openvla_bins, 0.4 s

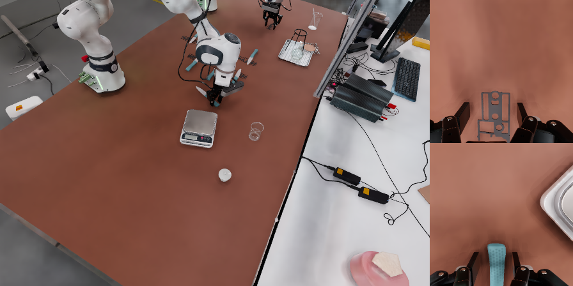R 4 -211 1187, -18 58 80, -78 41 -48, 47. L 407 -860 1704, -5 61 79, -79 -51 34, 66. Camera 848, 8 -59 -81

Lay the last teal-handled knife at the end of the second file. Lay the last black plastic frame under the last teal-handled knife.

128 128 128 128 128 128 130 128 128 127 128 128 128 188
